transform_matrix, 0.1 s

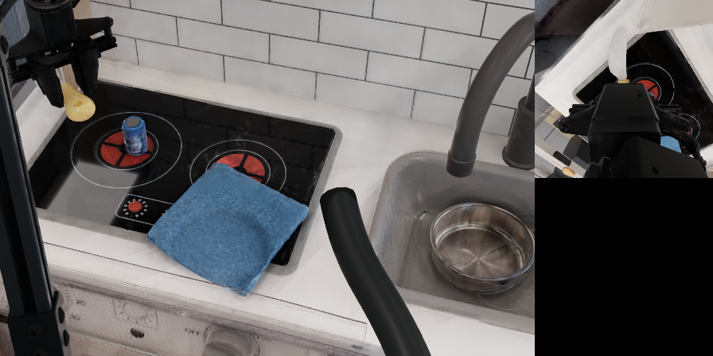R 330 176 78, -1 0 -100, 78 -63 0, 20. Camera -187 -181 567, 67 22 -71, 31 -95 0
matrix: 0.629 0.777 -0.006 0.330 0.777 -0.629 -0.002 0.176 -0.006 -0.003 -1.000 0.078; gripper: 0.020

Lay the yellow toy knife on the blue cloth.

matrix: 0.629 0.777 0.009 0.316 0.777 -0.629 0.000 0.138 0.005 0.007 -1.000 0.077; gripper: 0.002
